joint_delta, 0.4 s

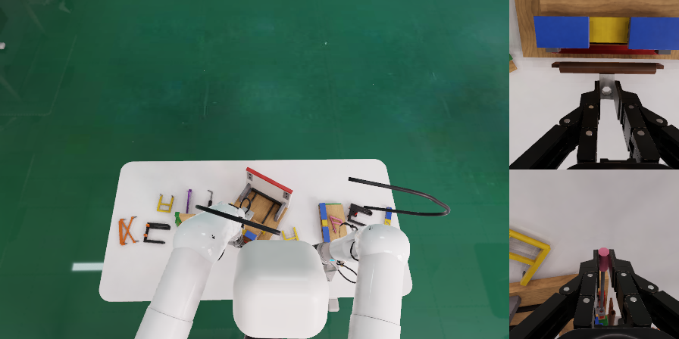R joints -55 78 -5 74 57 -36 146, 398 -126 64, 8 42 -91, -87 47 14, 11. L joints 53 -107 -3 -57 7 35 -85, 458 79 71, 10 -1 -99, -47 -88 -4, 15. Camera 75 8 1393, 47 1 -88, 4 -100 1

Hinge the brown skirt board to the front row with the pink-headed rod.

R500500500500500500500489 L516499502536502521502485
